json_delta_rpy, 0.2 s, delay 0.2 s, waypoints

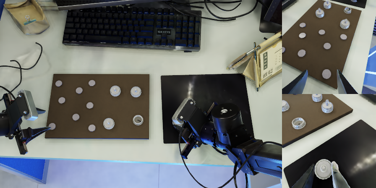R 290 -87 20, 44 66 -61, 83 -56 0, 29. L 275 287 62, 34 -71 -62, -90 -43 1, 48. Camera 23 -9 861, 38 4 -92, 3 -100 -3

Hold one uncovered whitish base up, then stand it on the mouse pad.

{"right": {"position": {"x": -2.2, "y": -2.1, "z": -3.3}, "rotation": {"roll": -0.4, "pitch": 0.6, "yaw": -0.7}, "grip": 0.48}, "left": {"position": {"x": -6.2, "y": -3.7, "z": -33.6}, "rotation": {"roll": -0.1, "pitch": 0.1, "yaw": 0.1}, "grip": 0.40}}
